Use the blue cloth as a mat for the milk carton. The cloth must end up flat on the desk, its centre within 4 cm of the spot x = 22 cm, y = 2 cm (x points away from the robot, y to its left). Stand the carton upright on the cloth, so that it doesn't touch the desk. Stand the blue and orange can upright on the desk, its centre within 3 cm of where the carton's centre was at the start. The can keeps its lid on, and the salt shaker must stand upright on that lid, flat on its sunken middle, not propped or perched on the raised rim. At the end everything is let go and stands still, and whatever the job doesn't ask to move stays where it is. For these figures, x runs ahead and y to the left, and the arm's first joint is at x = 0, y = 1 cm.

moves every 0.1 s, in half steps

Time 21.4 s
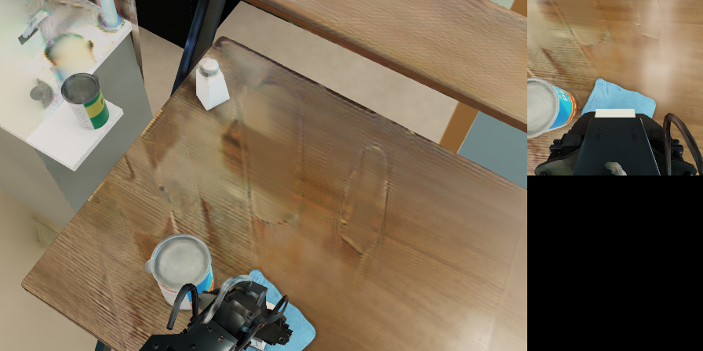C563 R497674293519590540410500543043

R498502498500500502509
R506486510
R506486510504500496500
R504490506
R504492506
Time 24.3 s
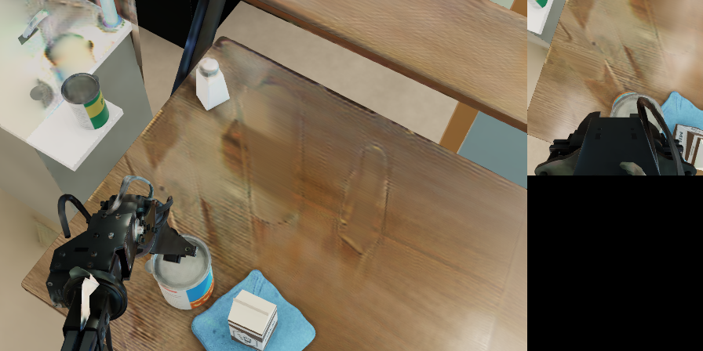C563 R472669310505596528402499520029

R496506498
R498506498
R498506498
R498506498
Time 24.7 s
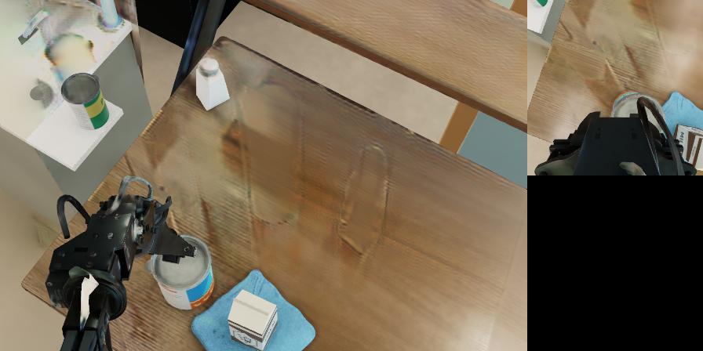C563 R471669310505596528402499519029

R498504498
hold
hold
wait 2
R500512500
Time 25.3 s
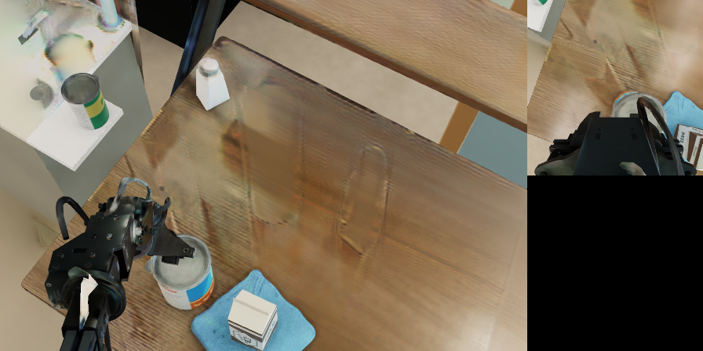C563 R471670310505596528402500519029

R500524500
R500526498
R500520498
R500512500
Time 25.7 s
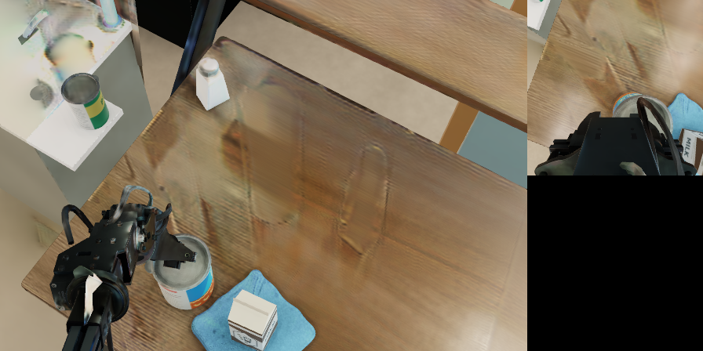C563 R471674310505596528402500518029

R500510500
R500506500498502502470
R500502498498502502470
R500502498498502502484
